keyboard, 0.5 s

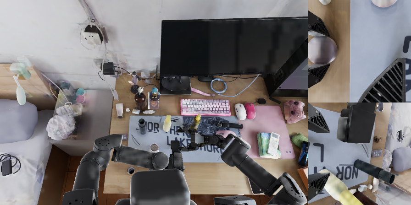R 127 1118 360, -76 62 21, 8 -23 97, 79. L 109 1222 199, 0 100 0, 100 0 -1, 54. Camera 1233, 0 89 46, 100 0 0

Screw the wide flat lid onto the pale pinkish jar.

R> a4 f9 s2 k1 q1 j2 L> r20 s1 q1 x15
